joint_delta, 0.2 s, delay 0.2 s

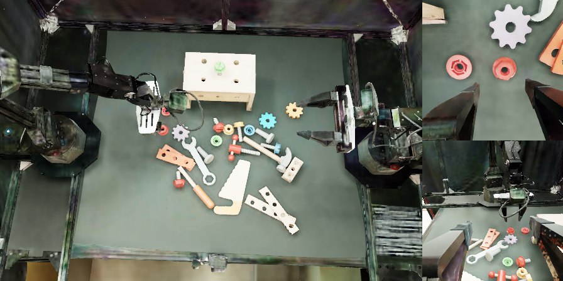R joints 0 -55 69 0 -15 0, -7 -172 297, -2 100 2, 100 2 3, 60. L joints 15 -9 46 -4 42 16, 69 186 63, 1 -21 -98, -100 -2 0, 48. Camera -320 25 1050, 32 1 -95, 4 -100 1

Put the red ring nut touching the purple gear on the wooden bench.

R500500500500500500501 L488508510502483496499
